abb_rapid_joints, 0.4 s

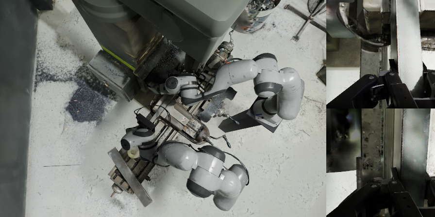R joints 18 36 15 -95 -21 123 -46, 579 6 41, -1 -17 -99, -100 -1 1, 25. L joints 4 26 6 -115 -46 124 -48, 579 282 40, -1 -57 -82, -100 0 1, 26. Camera 414 355 1410, 11 -14 -98, -79 -61 0
T_ROB_R: MoveAbsJ [17.7,35.9,15.2,-95.2,-20.9,122.8,-46.3], vmax, fine, tool0;
T_ROB_R: g_MoveTo 25.4;
T_ROB_L: MoveAbsJ [3.9,25.7,5.7,-114.7,-46.1,123.6,-48.1], vmax, fine, tool0;
T_ROB_L: g_MoveTo 25.5;

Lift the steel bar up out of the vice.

T_ROB_R: MoveAbsJ [17.7,34.8,15.2,-95.1,-20.7,121.8,-46.5], vmax, fine, tool0;
T_ROB_R: g_MoveTo 0.4;
T_ROB_L: MoveAbsJ [4.0,24.5,5.7,-114.8,-45.8,122.8,-48.6], vmax, fine, tool0;
T_ROB_L: g_MoveTo 0.4;
